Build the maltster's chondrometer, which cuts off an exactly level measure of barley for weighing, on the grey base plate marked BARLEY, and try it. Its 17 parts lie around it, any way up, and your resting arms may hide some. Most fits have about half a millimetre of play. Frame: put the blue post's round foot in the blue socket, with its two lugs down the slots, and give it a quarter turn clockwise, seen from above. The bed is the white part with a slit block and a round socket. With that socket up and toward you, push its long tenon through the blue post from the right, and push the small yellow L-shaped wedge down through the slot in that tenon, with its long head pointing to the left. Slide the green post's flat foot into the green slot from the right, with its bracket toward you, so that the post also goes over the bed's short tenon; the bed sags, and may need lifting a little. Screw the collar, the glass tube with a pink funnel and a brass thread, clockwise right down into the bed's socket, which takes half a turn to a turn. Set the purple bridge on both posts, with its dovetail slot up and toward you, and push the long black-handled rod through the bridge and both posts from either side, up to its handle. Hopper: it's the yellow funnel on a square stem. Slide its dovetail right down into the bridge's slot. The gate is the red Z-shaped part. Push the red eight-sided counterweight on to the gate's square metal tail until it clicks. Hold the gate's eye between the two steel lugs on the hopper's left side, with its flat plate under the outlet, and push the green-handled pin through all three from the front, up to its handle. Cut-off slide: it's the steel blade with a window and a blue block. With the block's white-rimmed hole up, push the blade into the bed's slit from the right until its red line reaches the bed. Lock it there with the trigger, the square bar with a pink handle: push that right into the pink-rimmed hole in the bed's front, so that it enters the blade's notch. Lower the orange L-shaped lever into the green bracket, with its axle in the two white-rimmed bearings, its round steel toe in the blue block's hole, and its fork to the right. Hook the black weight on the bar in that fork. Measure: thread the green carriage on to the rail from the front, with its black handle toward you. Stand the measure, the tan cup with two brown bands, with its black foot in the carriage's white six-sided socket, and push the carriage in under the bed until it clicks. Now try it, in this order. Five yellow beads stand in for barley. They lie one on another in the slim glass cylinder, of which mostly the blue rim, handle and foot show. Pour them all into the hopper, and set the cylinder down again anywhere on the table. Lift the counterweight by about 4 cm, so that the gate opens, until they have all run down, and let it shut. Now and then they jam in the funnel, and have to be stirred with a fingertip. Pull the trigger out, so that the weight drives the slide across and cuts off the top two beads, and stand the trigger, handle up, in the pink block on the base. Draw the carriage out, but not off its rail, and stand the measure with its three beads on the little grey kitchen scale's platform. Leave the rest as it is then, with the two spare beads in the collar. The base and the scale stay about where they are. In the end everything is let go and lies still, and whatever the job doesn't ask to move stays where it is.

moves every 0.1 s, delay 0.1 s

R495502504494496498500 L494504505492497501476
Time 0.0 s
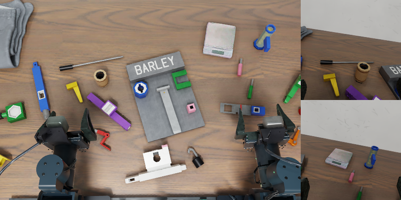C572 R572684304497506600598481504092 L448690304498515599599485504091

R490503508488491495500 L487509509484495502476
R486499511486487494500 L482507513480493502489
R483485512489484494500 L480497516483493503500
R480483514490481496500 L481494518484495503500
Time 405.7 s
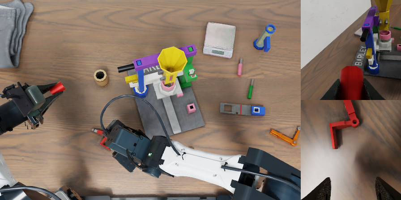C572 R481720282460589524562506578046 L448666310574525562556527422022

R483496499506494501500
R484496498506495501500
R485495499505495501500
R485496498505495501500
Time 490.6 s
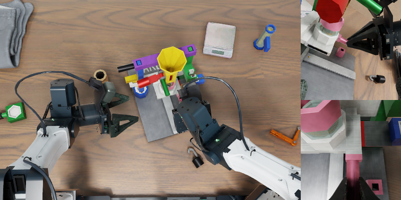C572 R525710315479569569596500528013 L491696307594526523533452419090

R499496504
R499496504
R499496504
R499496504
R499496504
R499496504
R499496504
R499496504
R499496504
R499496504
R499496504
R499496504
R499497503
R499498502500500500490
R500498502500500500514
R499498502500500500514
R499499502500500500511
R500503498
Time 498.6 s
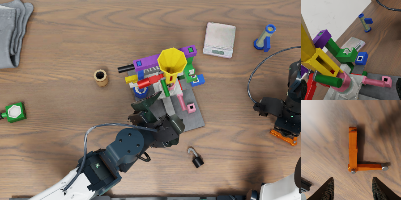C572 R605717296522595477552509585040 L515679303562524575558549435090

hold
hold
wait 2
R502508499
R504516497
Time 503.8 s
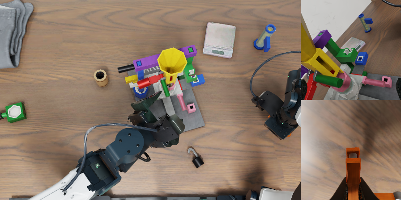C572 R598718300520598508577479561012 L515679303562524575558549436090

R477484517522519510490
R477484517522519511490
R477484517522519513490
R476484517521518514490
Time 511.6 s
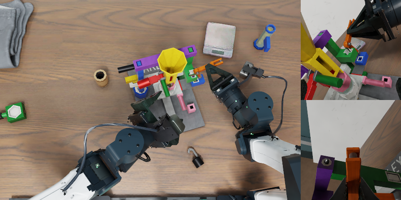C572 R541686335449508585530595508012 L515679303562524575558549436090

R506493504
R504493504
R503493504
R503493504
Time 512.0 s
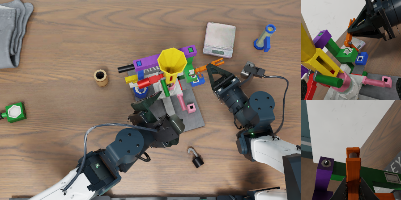C572 R542686335449508585530595508012 L515679303562524575558549436090

R503493504
R503493504
R502493504
R501492503
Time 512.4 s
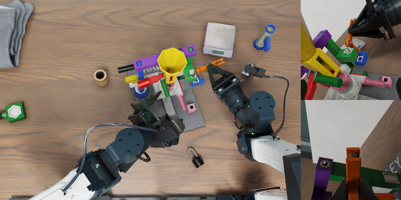C572 R542686335449509586530595508012 L515679303562524575558549436090

R501492503
R500493502
R500495501
R500496500
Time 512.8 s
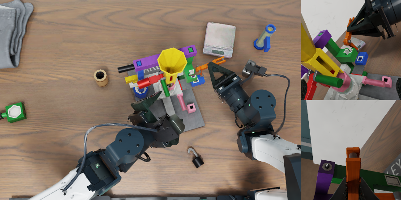C572 R542685336449508586529595509012 L515679303562524575558549436090

R500497500
R500497500
hold
hold
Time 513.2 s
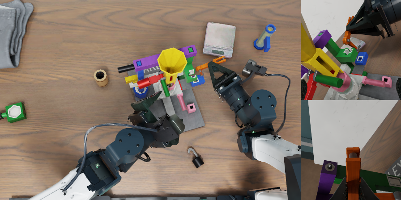C572 R542684336449507586529595510012 L515679303562524575558549436090

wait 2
R499503499
R497506498499500500490
R497508497
R496508497
R495509496
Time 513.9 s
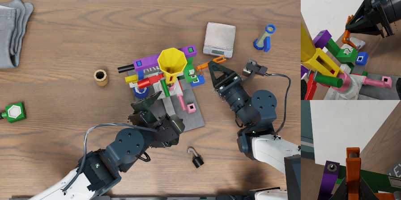C572 R542683336449506586529595511012 L515679303562524575558549436090

R495511496497500499490
R497511497497501499490
R499511498497501499490
R499510498497501499490
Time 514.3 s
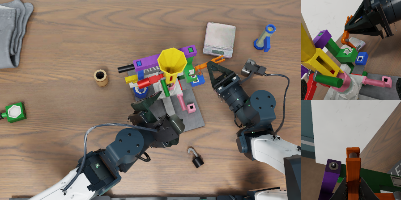C572 R541683336449506586529595511012 L515679303562524575558549436090

R498511497497501499490
R499510497497501499490
R499510498
R500509498
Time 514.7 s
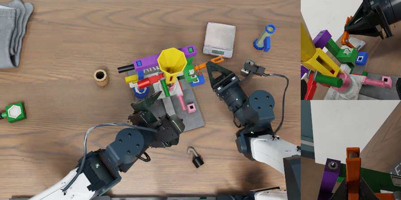C572 R541684336449506586530595510012 L515679303562524575558549436090

R500509497
R500508497
R500506498
R500504499
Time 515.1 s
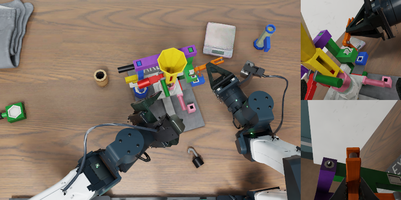C572 R541685335450508586530595509012 L515679303562524575558549436090

R500503499
R500502500
hold
hold
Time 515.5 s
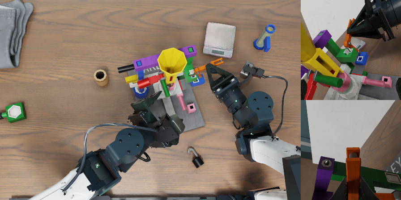C572 R541686335449509586530595508012 L515679303562524575558549436090

hold
R499500500
R497501499
R496501499
R496501499
R497500499
R497500499
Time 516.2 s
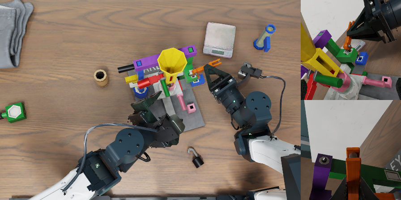C572 R540687335449510585530595507012 L515679303562524575558549436090

R497499499
R497499499
R498499499
hold
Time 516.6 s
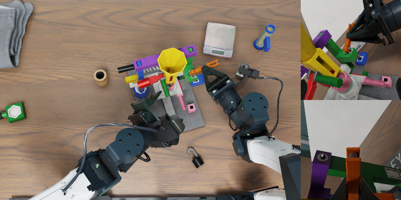C572 R538688334449510585531595508012 L515679303562524575558549436090

R501498500
R501497500
R501497500
R501497500
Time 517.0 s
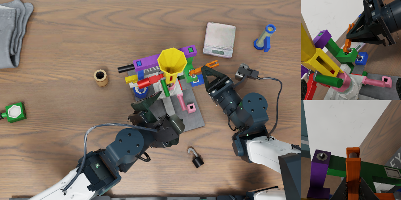C572 R538688334449510586531595508012 L515679303562524575558549436090

hold
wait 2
R500502500
R499505500
R499510500
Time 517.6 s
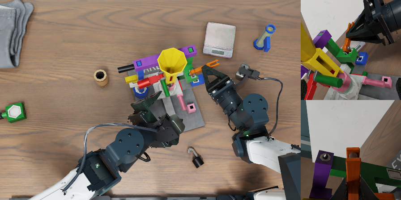C572 R538687334449507586530595510012 L515679303562524575558549436090

R499513500
R500512501
R500514500
R500516500496500500490
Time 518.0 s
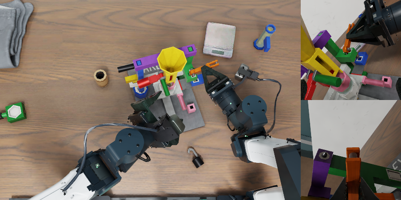C572 R538688334449505586530595512012 L515679303562524575558549436090

R500518500496500500490
R500513500497500500490
R500512500496500500490
R500511501496500500490
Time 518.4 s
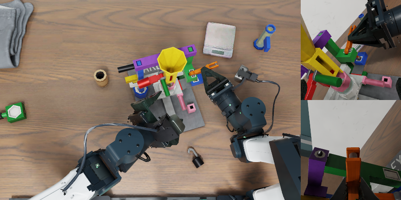C572 R538689334449505586530595512012 L515679303562524575558549436090

R500511501496500500490
R500512501496500500490
R500512501495500499490
R500511501495500499490
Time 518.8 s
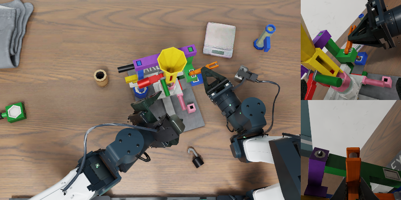C572 R538689334449505586529595512012 L515679303562524575558549436090

R500511501496500499490
R500511501496500499490
R500511501495500499490
R500511501495500499490
R500509501496500500490
R500509501496500500490
R500510501496500500490
R500510501496500499490
R501506502495500499490
R502501502494500500490
R502498502496500500490
R501487503
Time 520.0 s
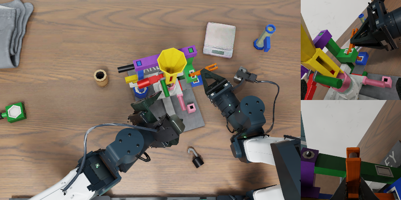C572 R538692334450511586531595506012 L515679303562524575558549436090

R500489502
R500490502
R501493502
R501495502
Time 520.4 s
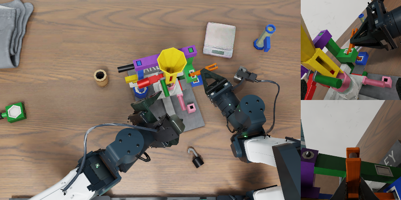C572 R538692334450512586531595505012 L515679303562524575558549436090

R501497502
R500500502
R500502501
R501503501
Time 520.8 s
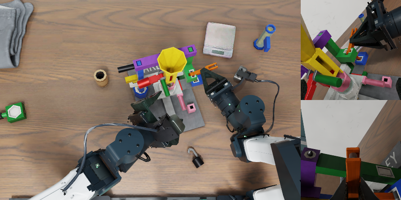C572 R538692334450510586530595507012 L515679303562524575558549436090

hold
hold
hold
hold
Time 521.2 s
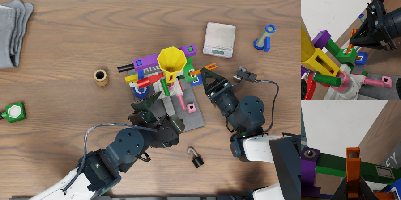C572 R538692334449509586530595508012 L515679303562524575558549436090

hold
hold
R500501500500500500514
R500501500500500500514
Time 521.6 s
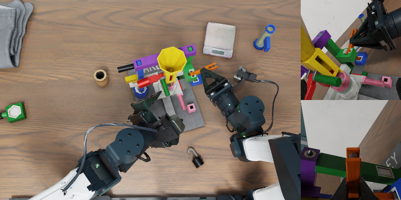C572 R538692335449509586530595507018 L515679303562524575558549436090

R500501500500500500511
R500498500
R500498500
R500498500
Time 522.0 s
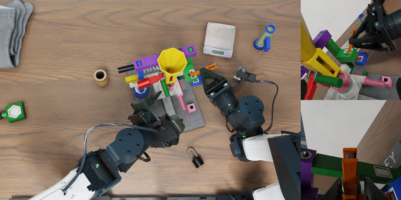C572 R538693335449509586530595507024 L515679303562524575558549436090

R503498495
R506498489
R509496485
R509493484
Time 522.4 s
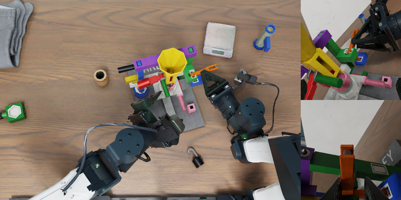C572 R540694332450510586530595506024 L515679303562524575558549436090

R508492486
R505492489
R504493491
R504495491
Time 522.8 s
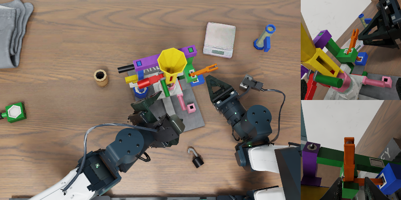C572 R543693328450510586530595507024 L515679303562524575558549436090

R504495491
R504494491
R503494493
R501495495
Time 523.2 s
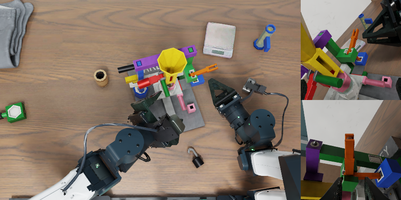C572 R544692326450509586529595507024 L515679303562524575558549436090

R500496497
R500497498
R500496499
R500496499
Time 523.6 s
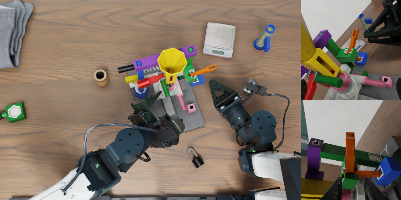C572 R544692325449509586529595507024 L515679303562524575558549436090

R500496499
R500498500
hold
hold
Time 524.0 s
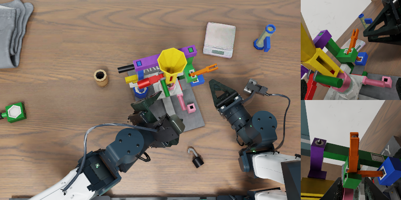C572 R544691325449509586529595508024 L515679303562524575558549436090

hold
R498503496496499496540 L490496493502507497500
R496506491492499492540 L480492485505513494500
R495498489494498489523 L476491478508517492500
R495492490497497488506 L481494473509519494500
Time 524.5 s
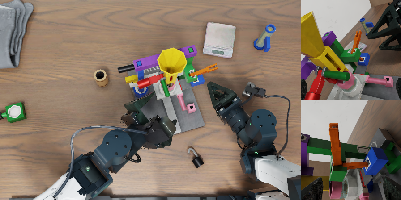C572 R544697321449524583536593494066 L508675301567516573559549435090

R494491492497496487500 L488499473508519497500
R493487494498496486500 L492501475507517498500
R493485494498495485500 L495504479505515500500
R494486494497494483500 L496506482504513501500
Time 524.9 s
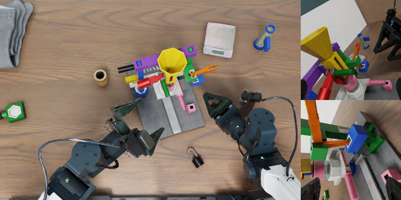C572 R542702313449544574549585483068 L503672295577505564553552433090

R495487494497492483500 L499507487502509502500
R494487494497491482500 L501508491501507502500
R494488493497490483500 L502508495499504502500
R494488493497489483500 L501509497499503502500
